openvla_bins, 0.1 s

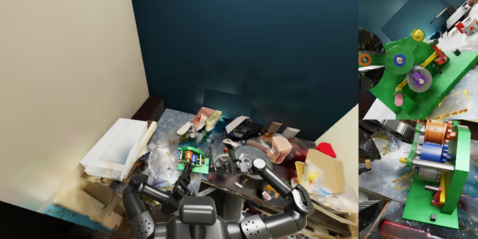R 249 400 1071, -68 39 62, 73 43 53, 69. L 78 363 1107, 32 -50 80, -70 44 56, 20. Camera 1192, 0 -70 -71

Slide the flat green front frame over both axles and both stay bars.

128 128 128 128 128 128 169 128 127 129 129 126 128 0
